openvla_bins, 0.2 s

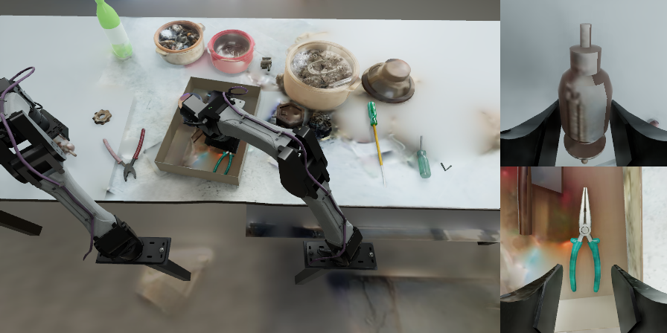R -77 -70 893, 16 -2 99, 94 32 -14, 52. L -654 -81 933, -27 28 92, 57 -72 38, 48. Camera 845, 0 -46 -89

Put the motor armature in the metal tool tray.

150 127 122 129 127 126 204 143 117 104 130 125 132 11
